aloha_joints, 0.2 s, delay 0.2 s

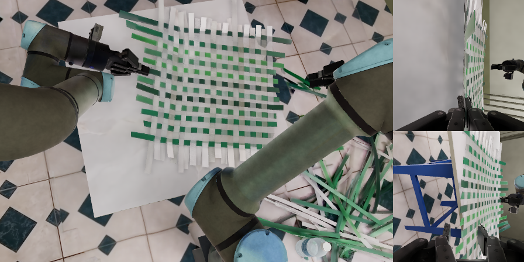R joints 19 -47 79 -68 -59 -69, 415 -612 57, 26 83 -50, 15 47 87, 41. L joints 68 -41 95 -153 -157 -189, 567 -131 40, -30 -87 -38, -12 -36 93, 3. Camera 73 -1 981, 28 -22 -93, -29 -95 14
[1.178, -0.708, 1.657, -2.677, -2.747, -3.300, 0.04, 0.329, -0.819, 1.371, -1.187, -1.037, -1.199, 0.46]

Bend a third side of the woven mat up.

[1.135, -0.674, 1.630, -2.822, -2.734, -3.446, 0.19, 0.329, -0.819, 1.371, -1.187, -1.037, -1.199, 0.46]
